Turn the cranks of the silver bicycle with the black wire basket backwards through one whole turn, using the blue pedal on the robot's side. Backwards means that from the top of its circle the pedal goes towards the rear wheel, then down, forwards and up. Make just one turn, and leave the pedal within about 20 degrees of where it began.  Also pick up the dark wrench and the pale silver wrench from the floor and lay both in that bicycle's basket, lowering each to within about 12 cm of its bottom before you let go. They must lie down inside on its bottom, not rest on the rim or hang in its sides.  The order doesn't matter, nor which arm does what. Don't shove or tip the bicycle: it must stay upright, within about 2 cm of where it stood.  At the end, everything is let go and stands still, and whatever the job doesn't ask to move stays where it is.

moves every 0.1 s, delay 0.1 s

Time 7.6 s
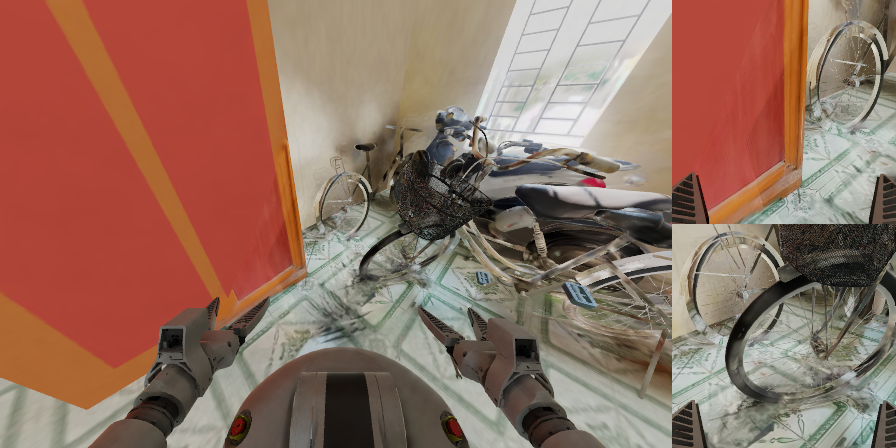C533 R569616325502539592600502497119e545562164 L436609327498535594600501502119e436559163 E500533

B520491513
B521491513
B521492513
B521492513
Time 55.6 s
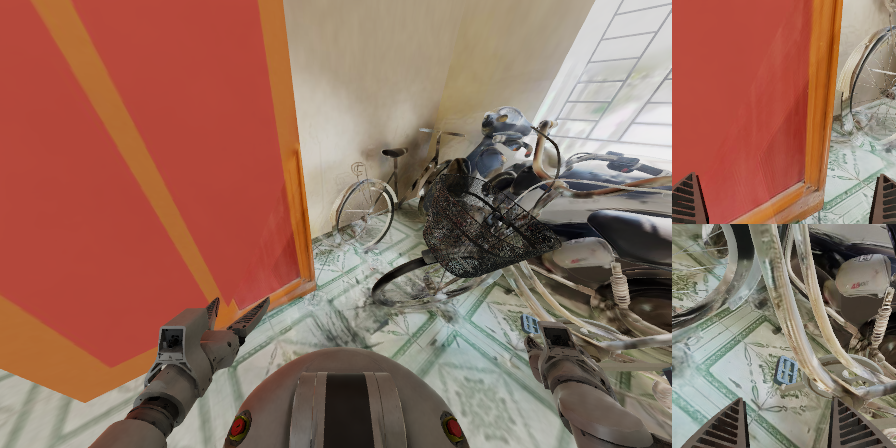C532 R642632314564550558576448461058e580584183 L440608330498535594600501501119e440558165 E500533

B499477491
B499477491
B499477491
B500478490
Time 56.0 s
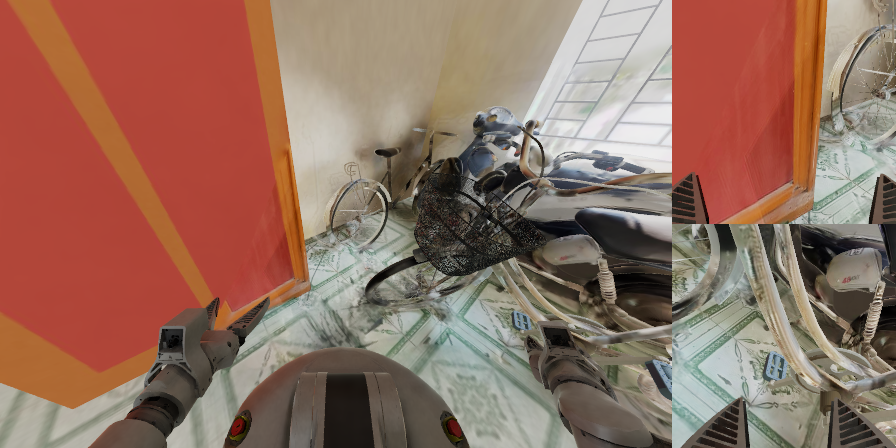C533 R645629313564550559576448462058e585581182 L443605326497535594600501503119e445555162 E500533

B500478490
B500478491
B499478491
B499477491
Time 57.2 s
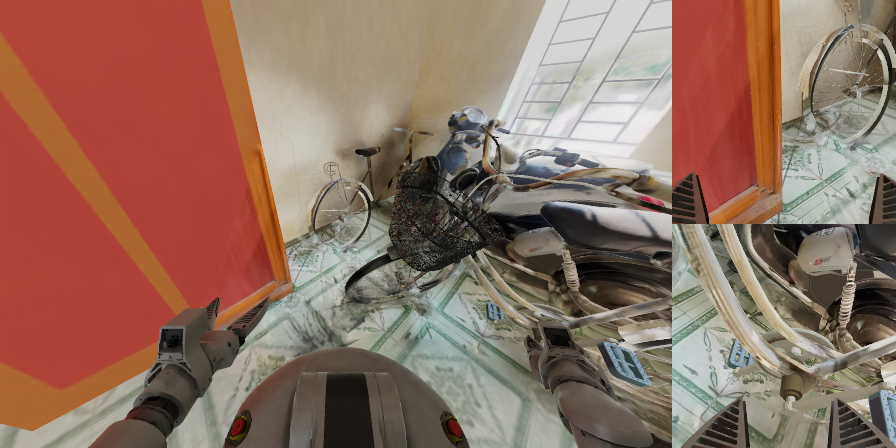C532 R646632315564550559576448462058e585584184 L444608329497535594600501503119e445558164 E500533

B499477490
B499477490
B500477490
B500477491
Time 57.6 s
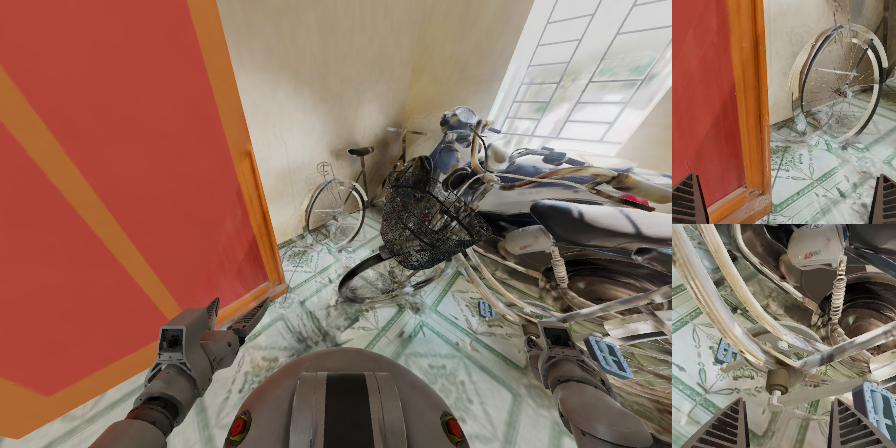C533 R643633311565550557576448460058e580585181 L441609328499535594600501501119e440559164 E500533

B500478491
B500478491
B500478490
B500478491
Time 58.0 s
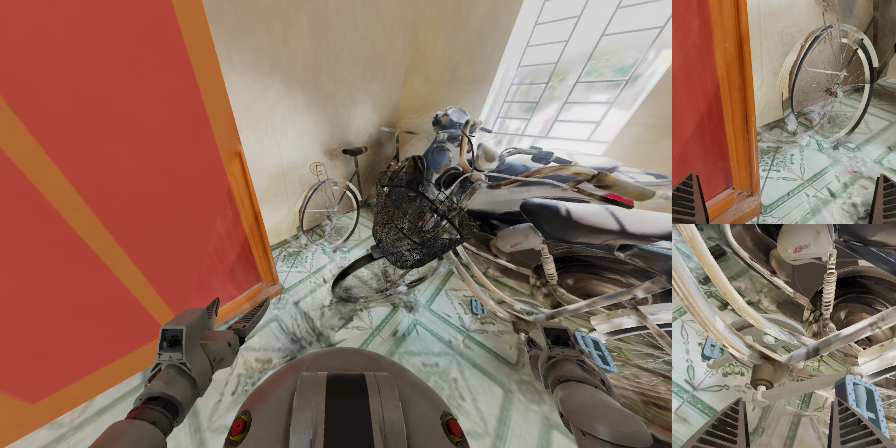C533 R641633317564550558576448461058e579585186 L439609332498535594600501502119e439559168 E500533

B500477491
B499477491
B499477491
B499477490
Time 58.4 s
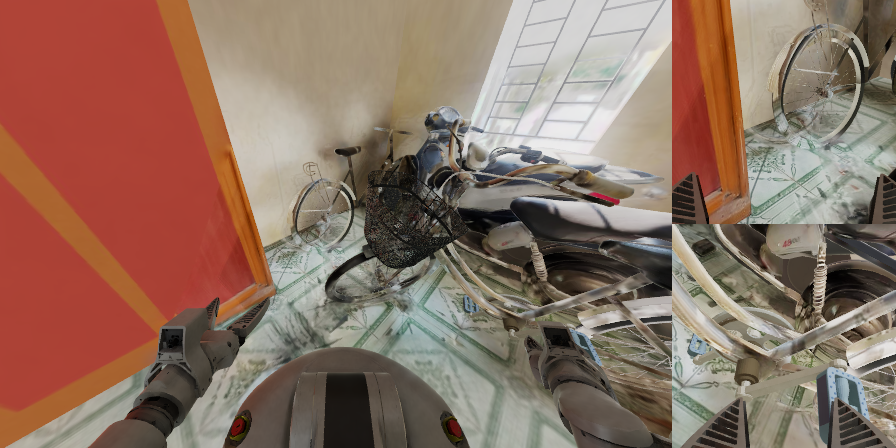C533 R642636309564550558576448461058e580589179 L440613325498535594600501501119e440563161 E500533

B500478490
B500478490
B500478491
B500478491
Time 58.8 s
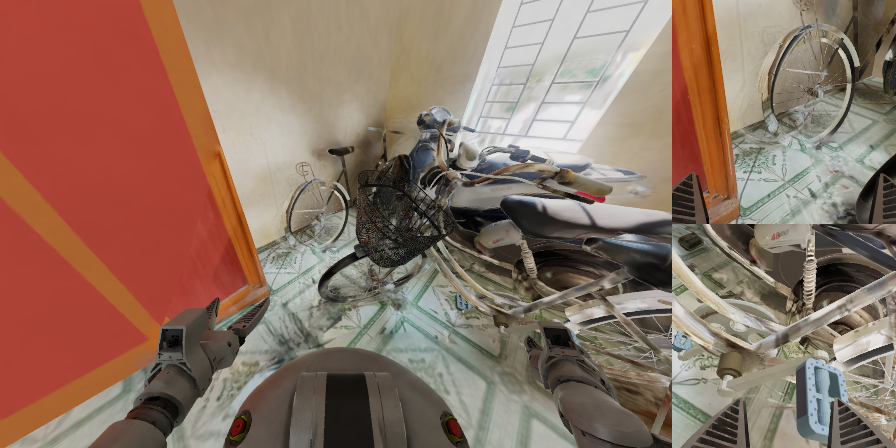C532 R642633312565550557575448460058e579585182 L441609330499535594600501501119e439559165 E500533

B500478491
B500482493
B500487496
B501492498
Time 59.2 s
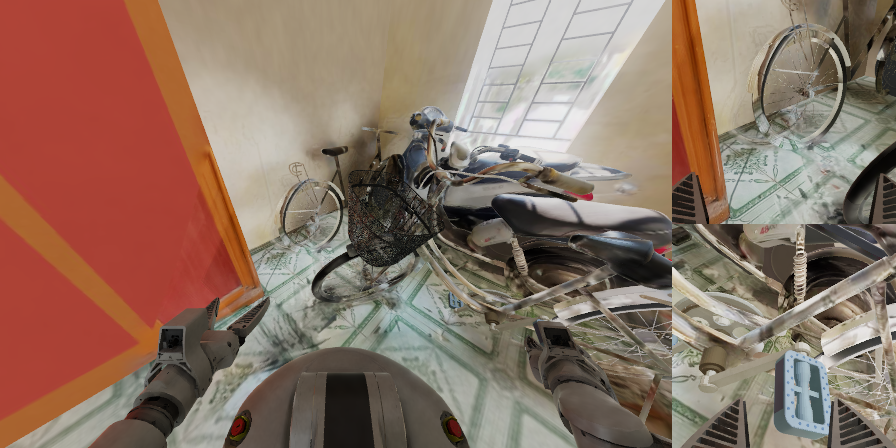C533 R643634315565550557576448460058e580586185 L441610332499535594600501501119e440560167 E500533

hold
hold
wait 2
R498503500497500494500
R496505500495501488500
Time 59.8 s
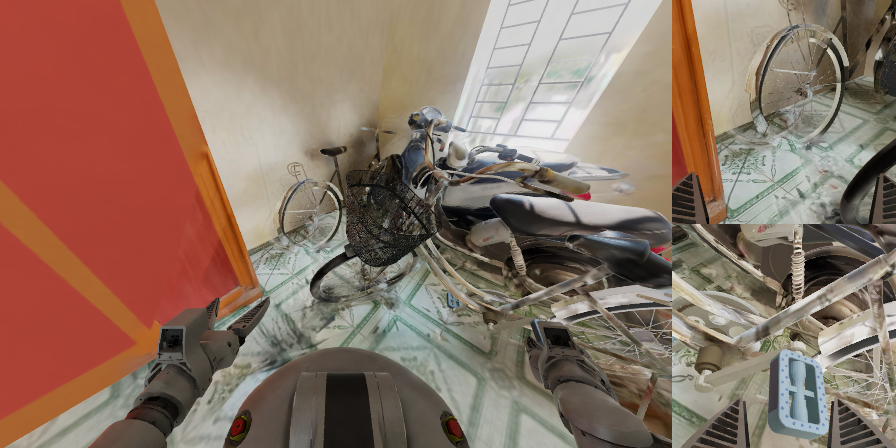C532 R643633314566549557574445462058e581586185 L442609329498535594600501502119e442559165 E500533

R496506502493503483500
R497507503492503479500e483527526
R500508506492503477500e479527528
R501512504492504478500
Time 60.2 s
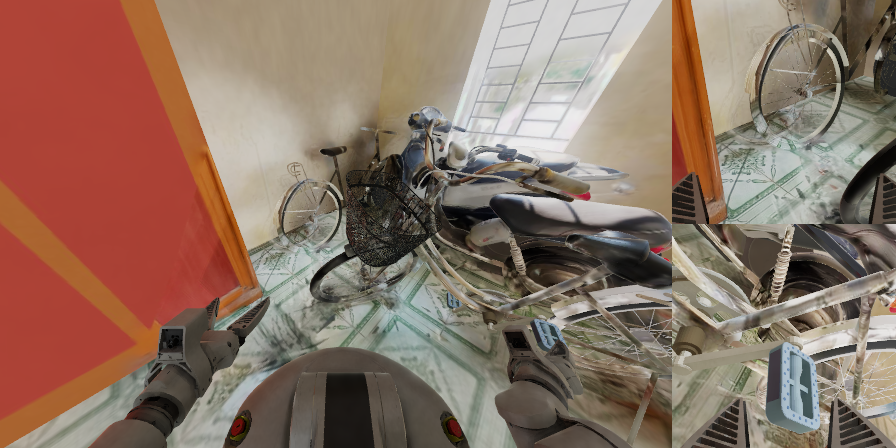C532 R641637313580535550554422468058e578593192 L442609329498535594600501502119e442559165 E500533

R506511506492504478500
R510511507492504478500
R521510512493504482500
R529511516494503486500
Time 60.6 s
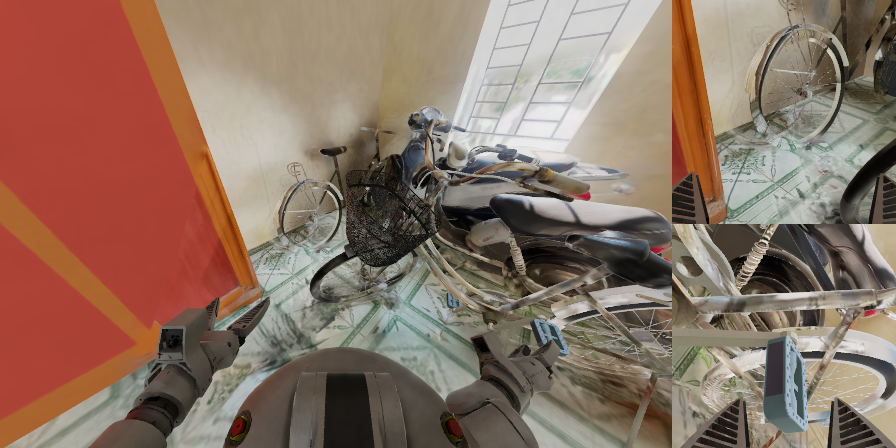C532 R646642316589515543527407476058e572601203 L442609329498535594600501502119e442559165 E500533

R534504518497501492500e498511525
R535500519500501497500e499508519
R526503514
R520501512
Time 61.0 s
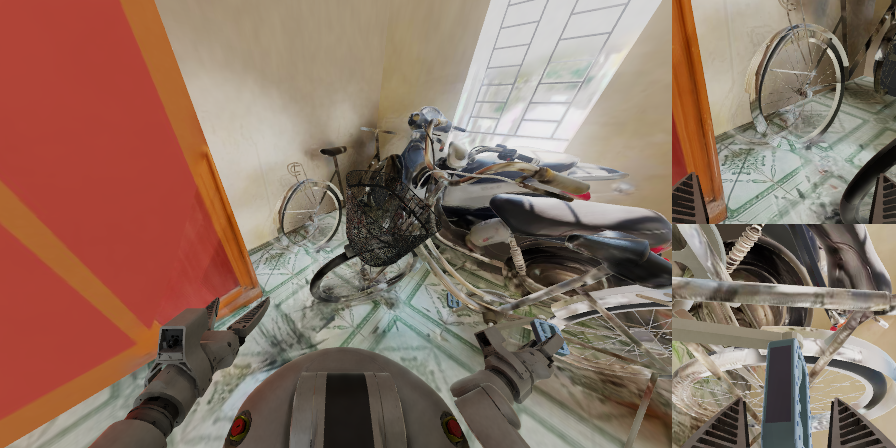C532 R659643322591510541520404478058e572604211 L442609329498535594600501502119e442559165 E500533

R511500507501500500470
R504500504501500500470e495501502
R502499502500500500487e493501501
R500498501500500500494
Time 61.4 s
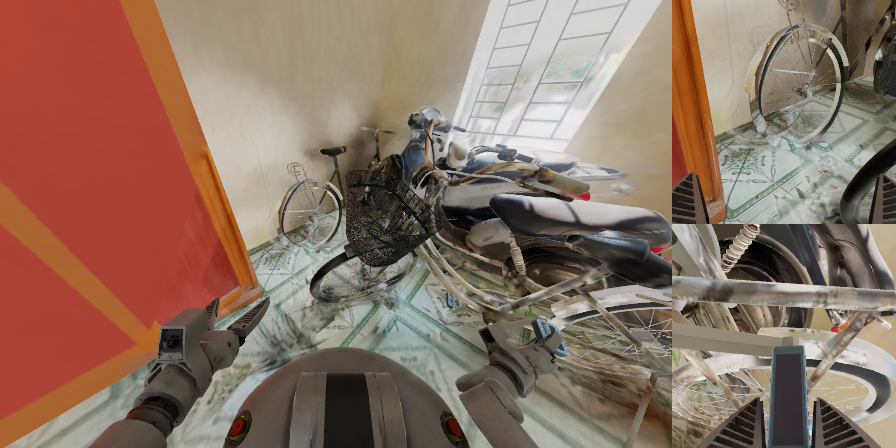C532 R661644323591510541520404479034e573605213 L442609330498535594600501502119e442559165 E500533

R500498501501500500494
R501498501501500500494
R501498501501500500504
R501498500
R501498500
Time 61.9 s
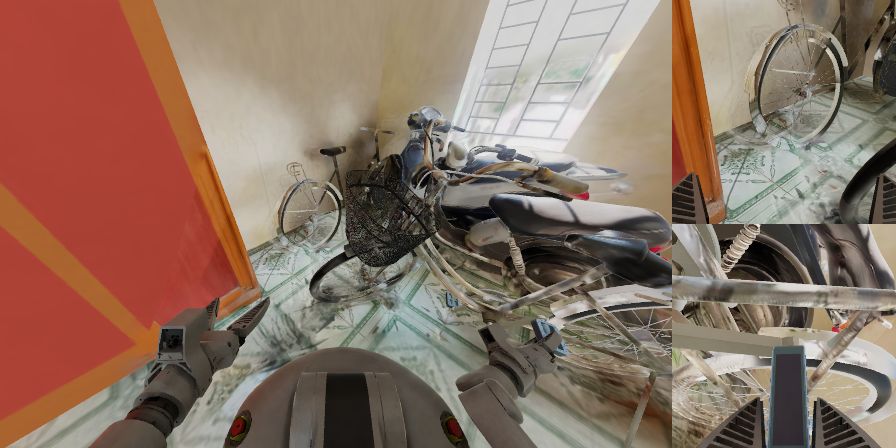C532 R661644323590510541520405478034e572605213 L442609329498535594600501502119e442559165 E500533

R501498500
R501498500
R501498500
R501498500
R501498500
R508502498502500504500
R515506495503500508500
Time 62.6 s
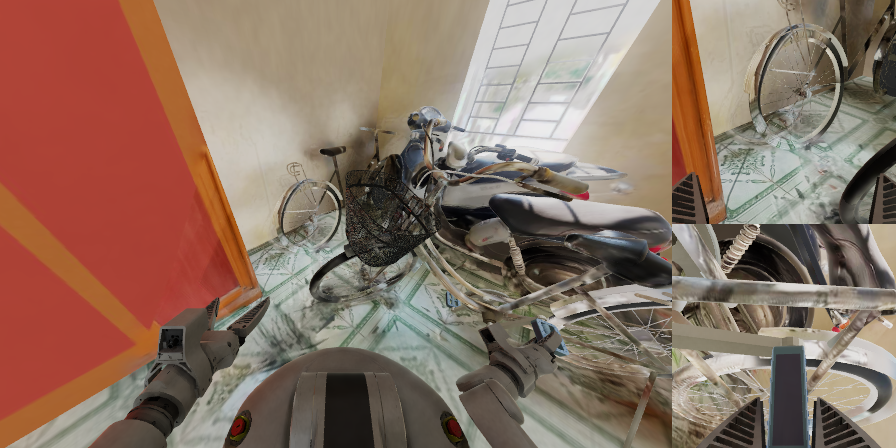C532 R663645323590512541523405477034e573604211 L442609329498535594600501502119e442559165 E500533

R523514493505499513500
R530521492507498517500e509492482
R529526493507498519500e508492484
R526528494508498519500
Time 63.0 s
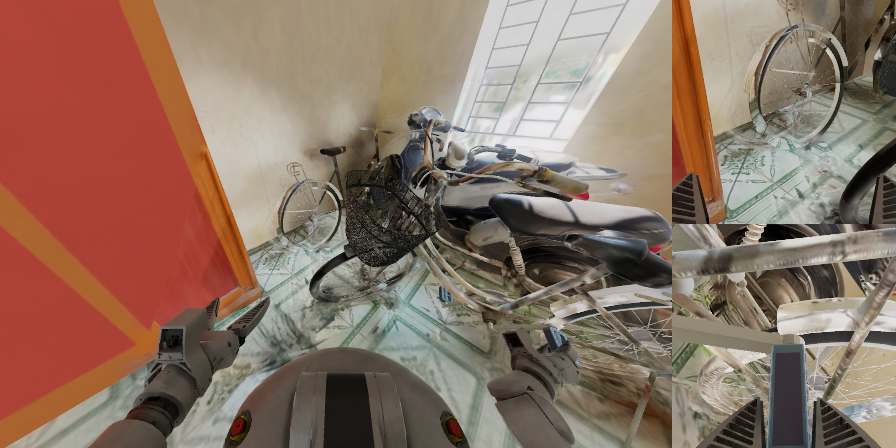C532 R674654320585530544545416470034e577602207 L442609329498535594600501502119e442559165 E500533

R523531496508498519500
R521534497507498519500
R517537499507498519500
R515539500507498519500
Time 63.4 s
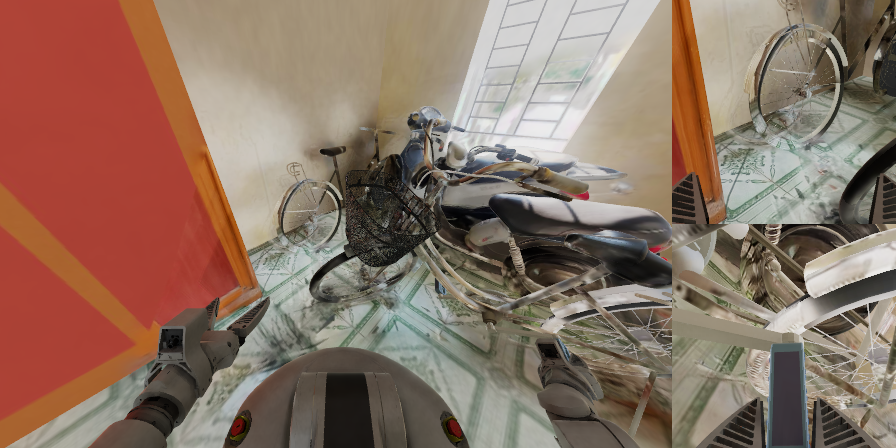C532 R682669318572548550568437463034e581600205 L442609329498535594600501502119e442559165 E500533

R511541502507498519500
R507542503506498519500
R503543505506498520500
R500543506507498520500
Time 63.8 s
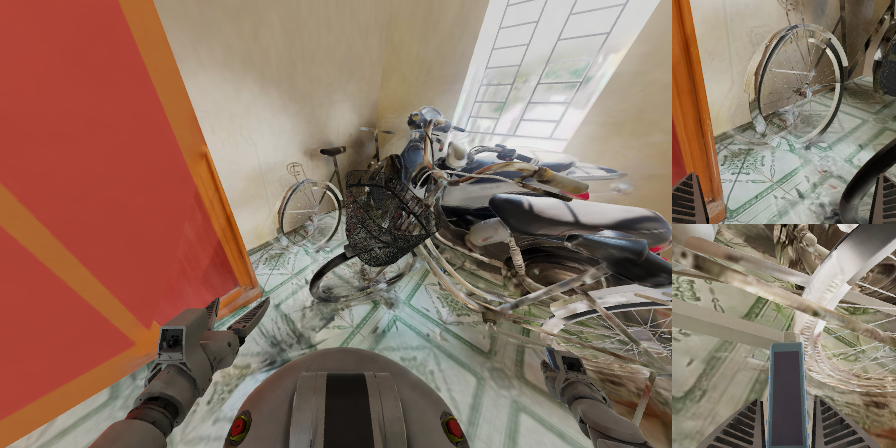C532 R684686320554560558584462461034e586601210 L442609329498535594600501502119e442559165 E500533

R495543509507498520500
R491542510506498520500
R487540512505498518500
R484538513505499517500
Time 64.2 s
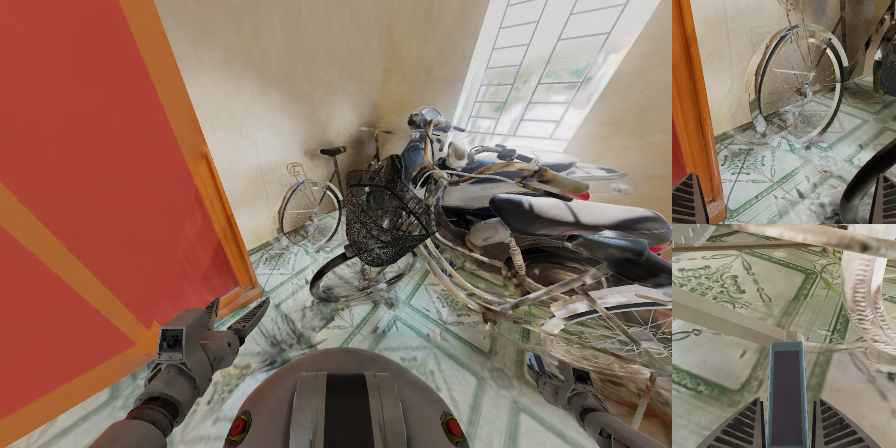C532 R679703324534567566592491462034e590603221 L442609329498535594600501502119e442559165 E500533

R480535514503500509514
R478533516500501502506
R471530518
R465527520
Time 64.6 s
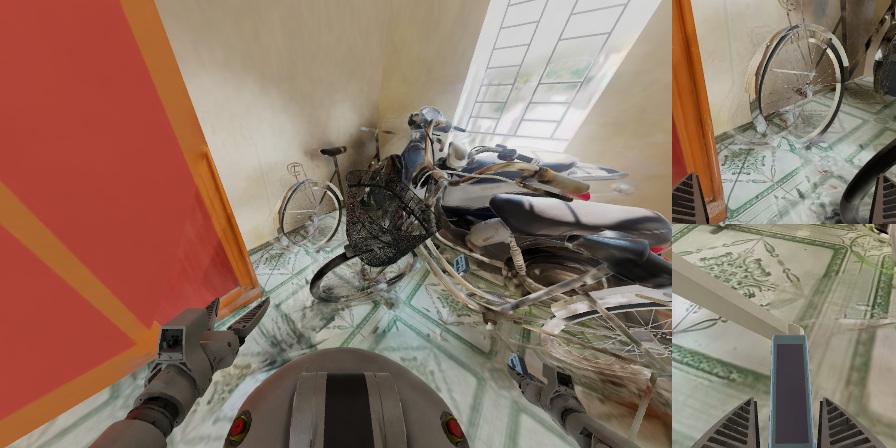C532 R671716329530568567592498461039e588605232 L442609329498535594600501502119e442559165 E500533

R462523520
R459519521
R458514521
R456511520
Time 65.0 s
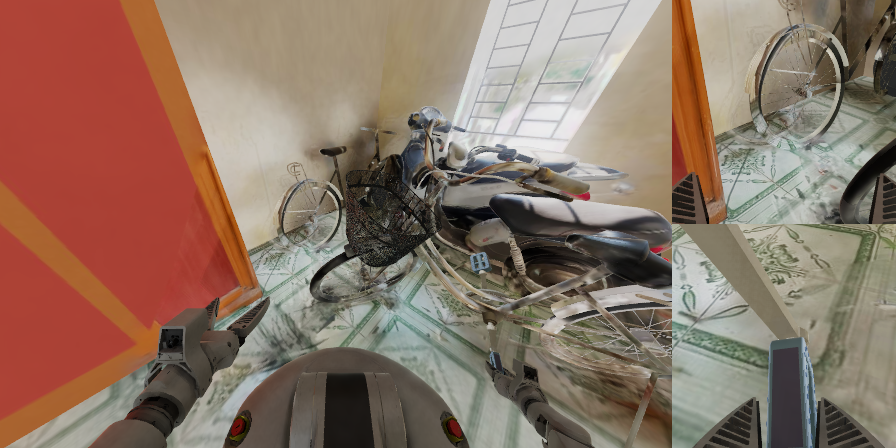C532 R658723336530568567592498461039e581608237 L442609329498535594600501502119e442559165 E500533

R455506519
R453503518
R454499515
R454496513
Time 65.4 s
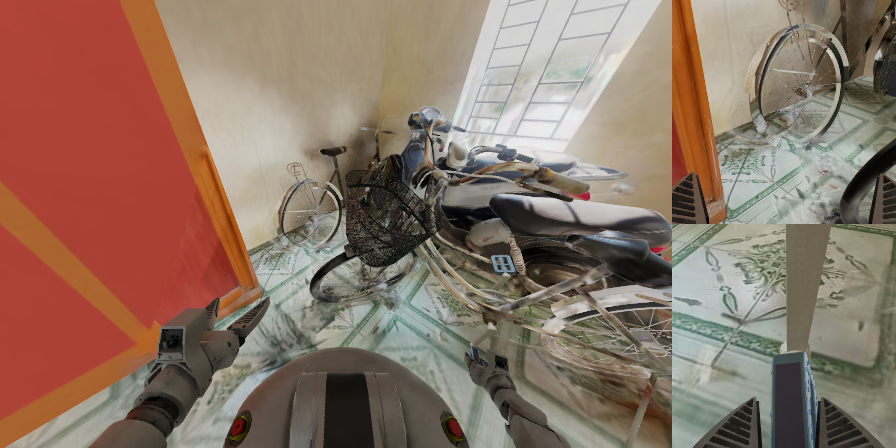C532 R642723344530567568592498461039e573609235 L442609329498535594600501502119e442559165 E500533

R455491512500499501488
R455487511500499502488
R458483509499499501495
R461479507
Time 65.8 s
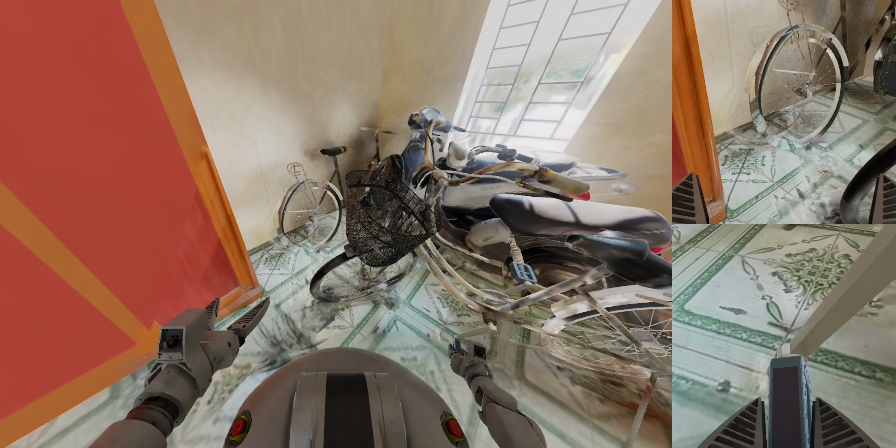C532 R626717349529567568592499461032e566609229 L442609329498535594600501502119e442559165 E500533

R465475505
R468472504499500501506
R473469502
R476466500
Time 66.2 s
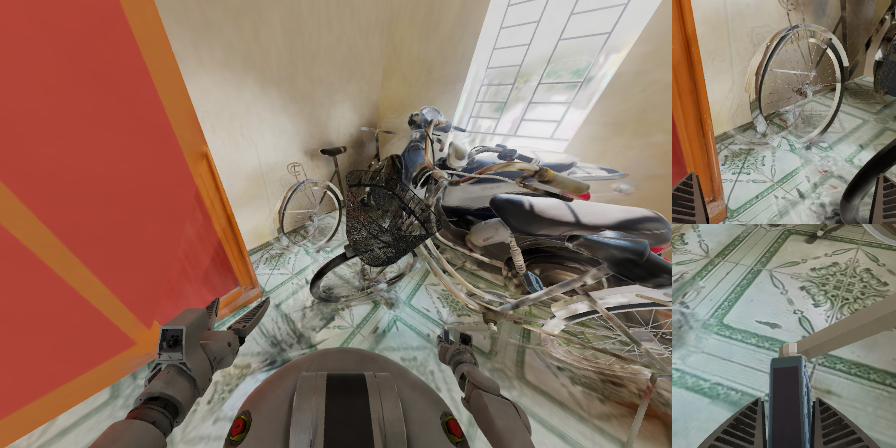C532 R614704352528568568592500462032e560608223 L442609329498535594600501502119e442559165 E500533

R480463498
R484462497
R489461495
R493461493
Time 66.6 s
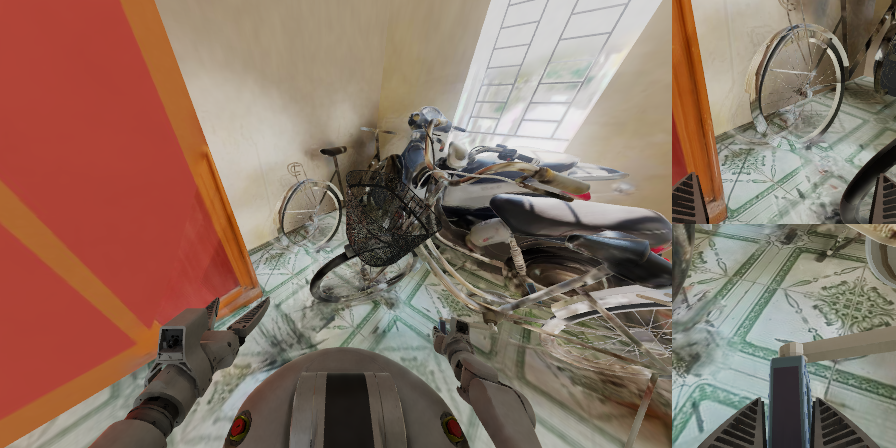C532 R607688353528568568592500462032e557606217 L442609329498535594600501502119e442559165 E500533

R499460491
R502460490
R508462488
R511462487
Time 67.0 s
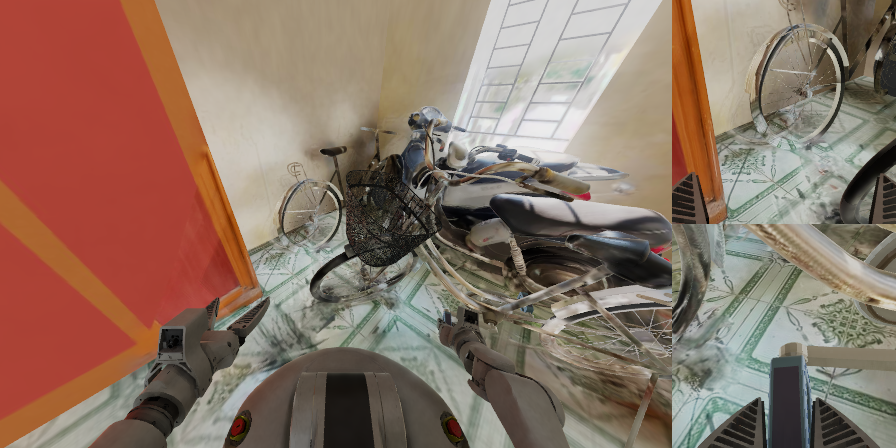C532 R607671350528568568593501462032e557605214 L442609329498535594600501502119e442559165 E500533

R516464485
R520466484
R524470483
R527472482
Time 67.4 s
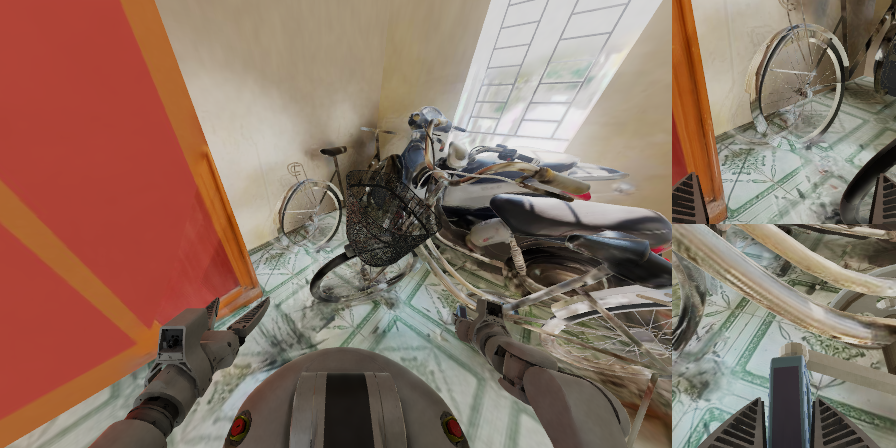C532 R614656345527567569593501462032e560605213 L442609329498535594600501502119e442559165 E500533

R531476481499500499514
R533479480499500499508
R531485481
R531487482
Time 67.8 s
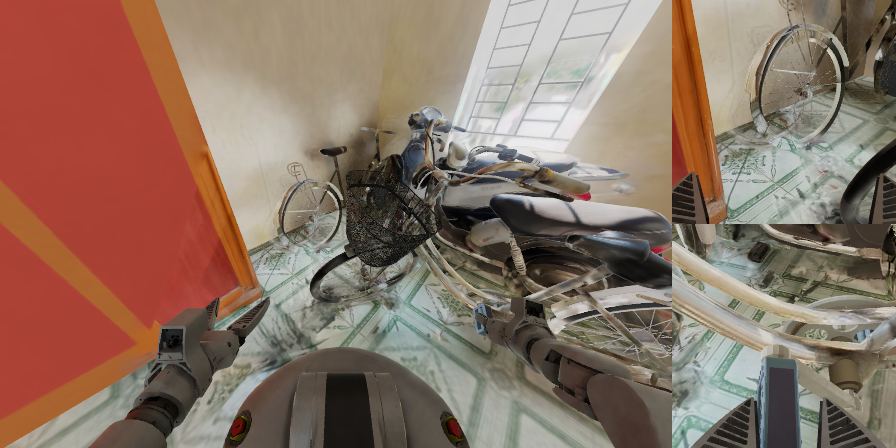C532 R628645338529567569592500462040e567605212 L442609329498535594600501502119e442559165 E500533

R534492482
R534497482e531491487
R534503482e532488482
R539505482
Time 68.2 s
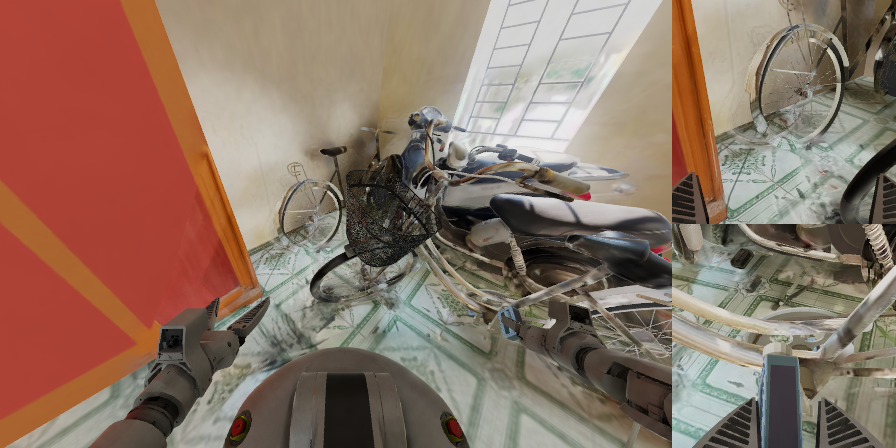C532 R644642331529567569592500462040e577602209 L442609329498535594600501502119e442559165 E500533

R537511483
R536514484
R529515487
R522514490
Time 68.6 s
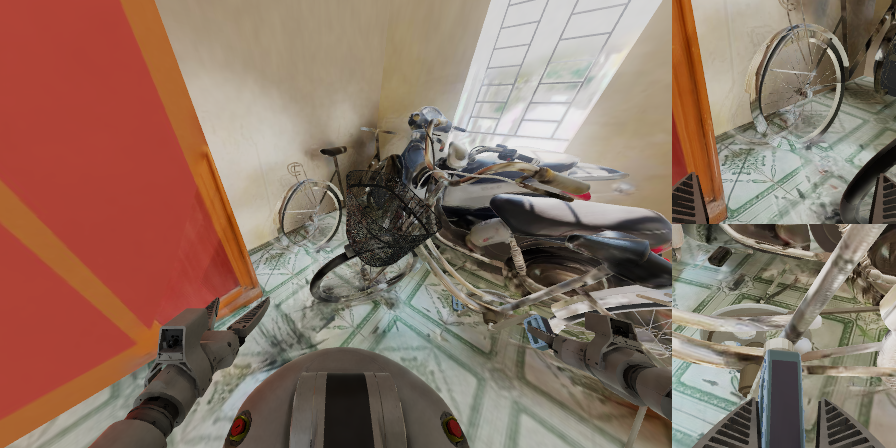C532 R658645325528567568592500462040e585598204 L442609329498535594600501502119e442559165 E500533

R510509495e508494494
R503505497e505495495
R499503498
R499503499
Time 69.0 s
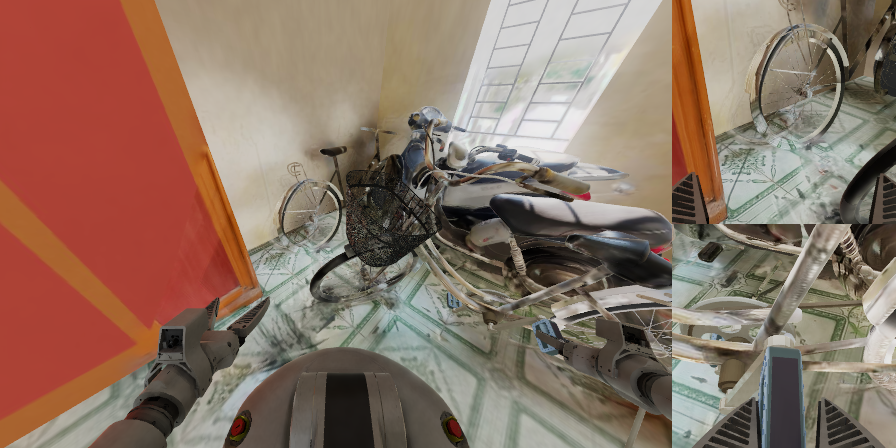C532 R661646324528567568592499462040e588597202 L442609329498535594600501502119e442559165 E500533

R498503499
R498503499
R498503499
R498503499
R498503499
R498503499
R499502499
R499502500
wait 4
R498500499500500500520
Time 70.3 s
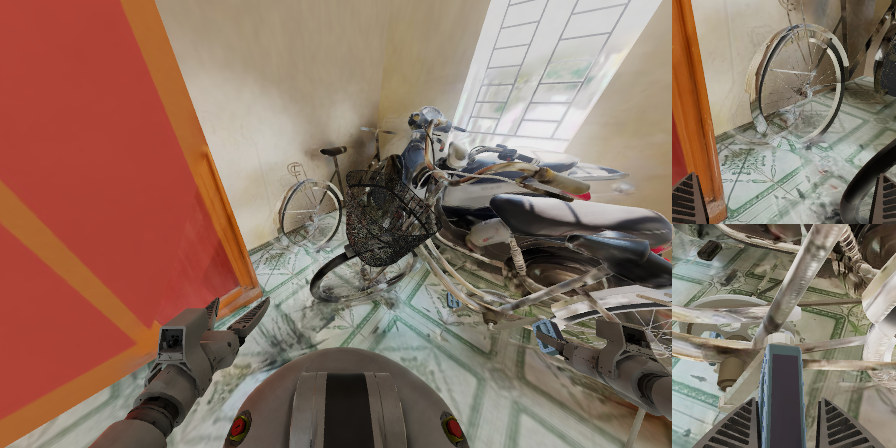C532 R661647324528568568592500462040e588596202 L442609329498535594600501502119e442559165 E500533

R497498498500500500520
R494489489500500500511
R492481481
R489475472
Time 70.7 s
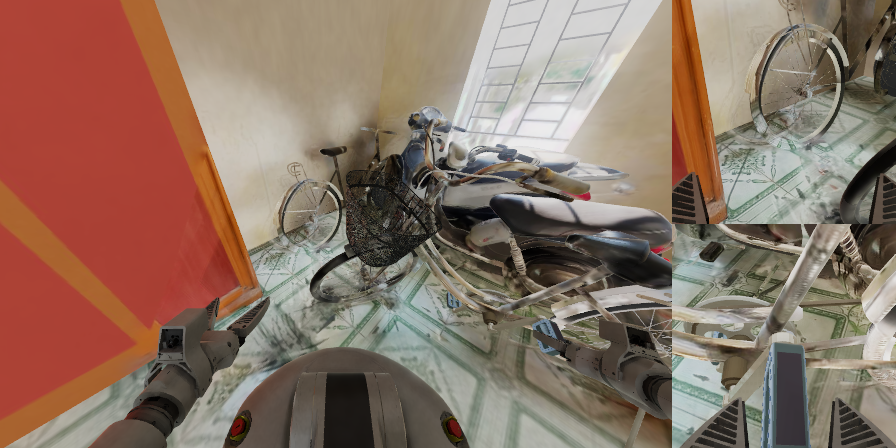C532 R659643320529567568592500462059e586595198 L442609329498535594600501502119e442559165 E500533

R485471467
R486474469e492482472
R488479474e495482474
R496489484
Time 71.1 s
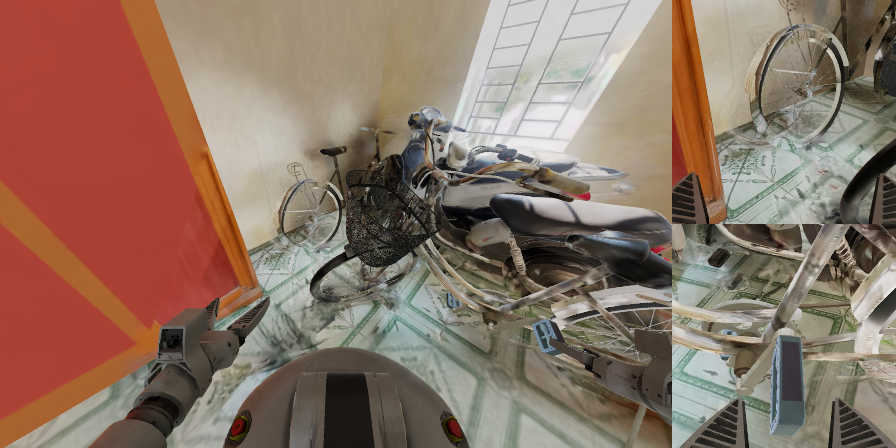C532 R654632309528567568592500462059e583591191 L442609329498535594600501502119e442559165 E500533

R499497494
hold
hold
hold
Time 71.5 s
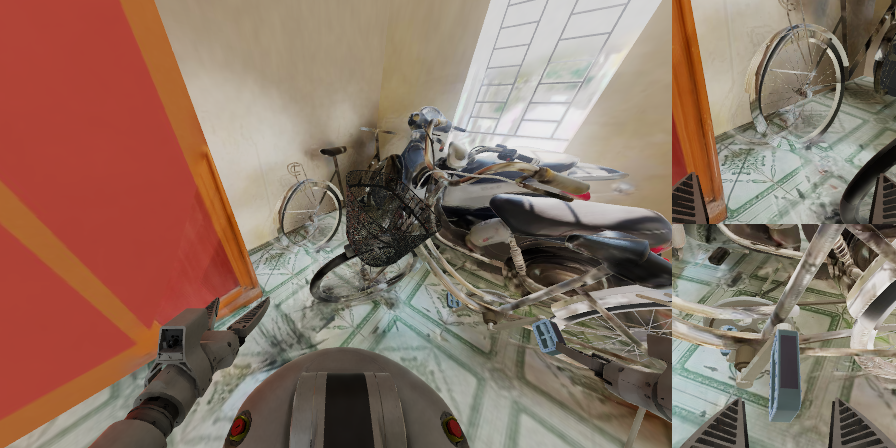C532 R654632308528568568592500462059e583589188 L442609329498535594600501502119e442559165 E500533

hold
hold
hold
hold
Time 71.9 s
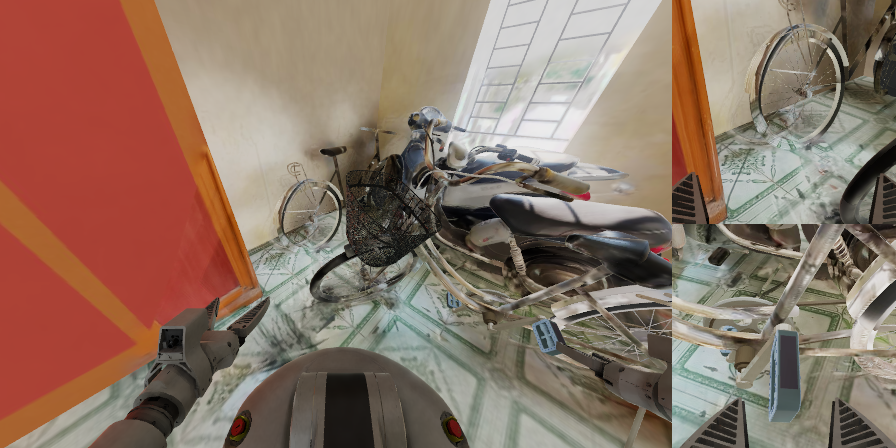C532 R654631308528568568592500462059e583589188 L442609329498535594600501502119e442559165 E500533

hold
hold
hold
hold
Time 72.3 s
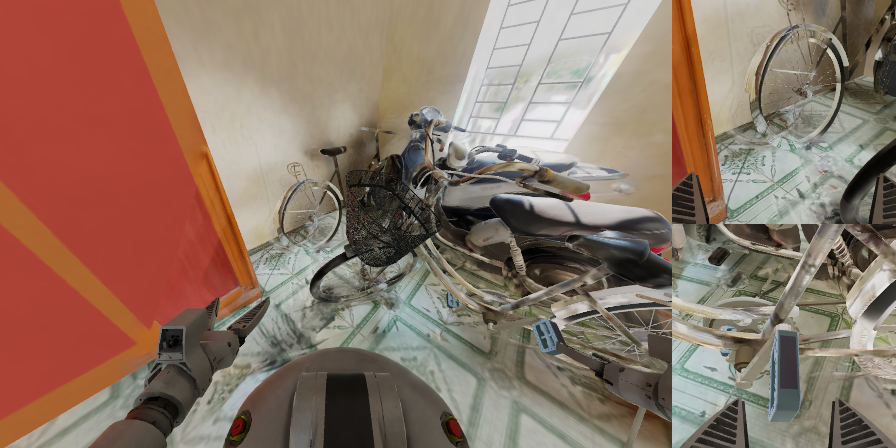C532 R654631308528568568592500462059e583589188 L442609329498535594600501502119e442559165 E500533

hold
hold
hold
hold
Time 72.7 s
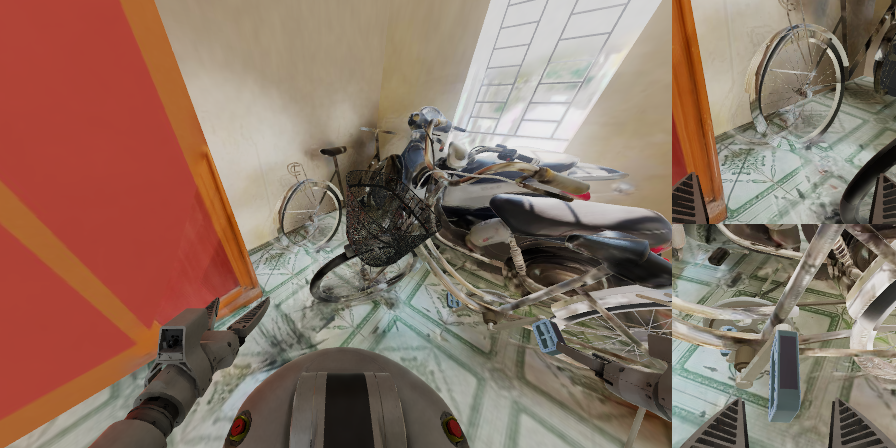C532 R654631308528568568592500462059e583589188 L442609329498535594600501502119e442559165 E500533

done
